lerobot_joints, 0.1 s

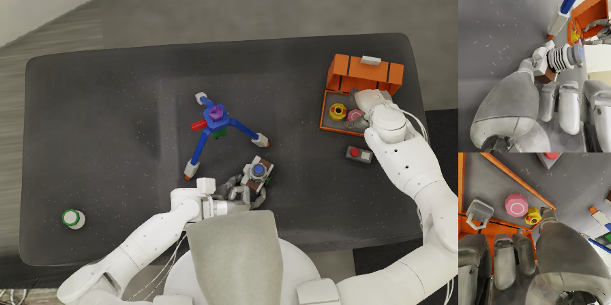R joints 69 -64 5 79 -92 13 -16, 527 -373 59, 3 11 -99, -94 35 1, 64, tips -56 -60 199, -53 -134 198, -23 -77 97, -4 -81 91, 15 -88 82. L joints 25 -32 30 96 110 -37 3, 360 -60 28, 76 -57 -31, -59 -81 2, 59, tips -51 64 200, -50 137 199, -21 75 100, -1 76 94, 18 83 84. Camera 75 26 1538, 24 -2 -97, -10 -100 0
{"right_j1.pos": 68.7, "right_j2.pos": -64.1, "right_j3.pos": 4.6, "right_j4.pos": 78.8, "right_j5.pos": -91.6, "right_j6.pos": 12.9, "right_j7.pos": -15.7, "right_grip.pos": 67, "right_thumb_x.pos": -55.9, "right_thumb_y.pos": -60.1, "right_thumb_z.pos": 199.0, "right_index_x.pos": -52.7, "right_index_y.pos": -134.3, "right_index_z.pos": 197.9, "right_middle_x.pos": -23.1, "right_middle_y.pos": -77.5, "right_middle_z.pos": 96.9, "right_ring_x.pos": -3.6, "right_ring_y.pos": -80.6, "right_ring_z.pos": 90.8, "right_little_x.pos": 15.4, "right_little_y.pos": -87.6, "right_little_z.pos": 81.9, "left_j1.pos": 25.3, "left_j2.pos": -32.3, "left_j3.pos": 30.3, "left_j4.pos": 96.3, "left_j5.pos": 109.8, "left_j6.pos": -37.3, "left_j7.pos": 2.7, "left_grip.pos": 60, "left_thumb_x.pos": -50.9, "left_thumb_y.pos": 64.5, "left_thumb_z.pos": 200.0, "left_index_x.pos": -50.2, "left_index_y.pos": 137.1, "left_index_z.pos": 199.5, "left_middle_x.pos": -20.5, "left_middle_y.pos": 75.3, "left_middle_z.pos": 100.5, "left_ring_x.pos": -1.0, "left_ring_y.pos": 76.0, "left_ring_z.pos": 94.4, "left_little_x.pos": 18.2, "left_little_y.pos": 82.8, "left_little_z.pos": 84.4}

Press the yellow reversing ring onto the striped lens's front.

{"right_j1.pos": 69.9, "right_j2.pos": -62.5, "right_j3.pos": 4.1, "right_j4.pos": 79.1, "right_j5.pos": -93.5, "right_j6.pos": 15.3, "right_j7.pos": -17.8, "right_grip.pos": 72, "right_thumb_x.pos": -56.2, "right_thumb_y.pos": -59.1, "right_thumb_z.pos": 199.0, "right_index_x.pos": -53.2, "right_index_y.pos": -135.4, "right_index_z.pos": 197.9, "right_middle_x.pos": -23.1, "right_middle_y.pos": -77.5, "right_middle_z.pos": 96.9, "right_ring_x.pos": -3.6, "right_ring_y.pos": -80.6, "right_ring_z.pos": 90.8, "right_little_x.pos": 15.4, "right_little_y.pos": -87.6, "right_little_z.pos": 81.9, "left_j1.pos": 25.3, "left_j2.pos": -32.3, "left_j3.pos": 30.3, "left_j4.pos": 96.3, "left_j5.pos": 109.8, "left_j6.pos": -37.3, "left_j7.pos": 2.7, "left_grip.pos": 44, "left_thumb_x.pos": -51.1, "left_thumb_y.pos": 64.1, "left_thumb_z.pos": 200.0, "left_index_x.pos": -50.0, "left_index_y.pos": 136.5, "left_index_z.pos": 199.5, "left_middle_x.pos": -20.6, "left_middle_y.pos": 75.3, "left_middle_z.pos": 100.4, "left_ring_x.pos": -1.0, "left_ring_y.pos": 76.1, "left_ring_z.pos": 94.3, "left_little_x.pos": 18.2, "left_little_y.pos": 82.8, "left_little_z.pos": 84.4}
